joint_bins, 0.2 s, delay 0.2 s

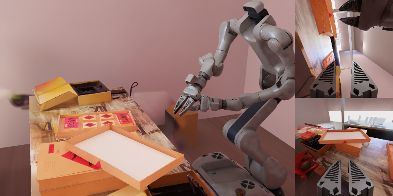R joints -27 10 -45 -99 44 -62 -50, 583 225 236, 72 35 -61, 44 -90 0, 31. L joints 85 1 26 -100 -73 -19 -26, 462 12 204, 97 -20 10, -13 -12 98, 65. Base. Camera 1262 1733 919, -30 -89 -34, -95 32 0

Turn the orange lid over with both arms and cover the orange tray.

128 128 128 128 128 128 128 67 127 128 135 136 108 113 120 139 128 128 128
